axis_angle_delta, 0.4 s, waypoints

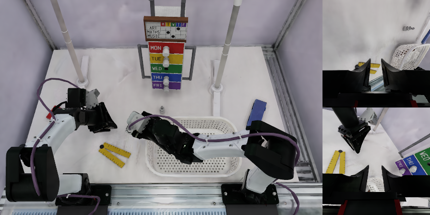R 239 92 162, 67 71 -23, 71 -52 46, 40. L 257 221 74, 41 -43 -80, 9 -86 50, 31. Camera -175 0 944, 51 2 -86, 0 -100 -2

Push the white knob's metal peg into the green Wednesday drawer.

right position: 2.2 -4.7 7.4; rotation: 0.43 -0.90 -0.07 21.7; gripper: 4.0
left position: 2.6 -4.3 -0.2; rotation: -0.15 -0.67 -0.73 23.5; gripper: 3.2
